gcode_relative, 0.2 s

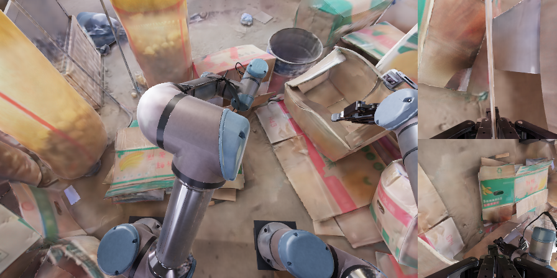R 381 -384 485, 32 52 -79, 2 83 56, 0. L 652 -135 181, 19 8 -98, 93 32 21, 5. Camera 82 0 945, 42 3 -91, 3 -100 -1

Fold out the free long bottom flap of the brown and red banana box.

T1 G91 G1 X0.0 Y0.0 Z0.0 A0.0 B0.0 C0.0 S0.0
T2 G91 G1 X-1.5 Y-0.3 Z10.1 A-0.6 B1.9 C-0.2 S0.0
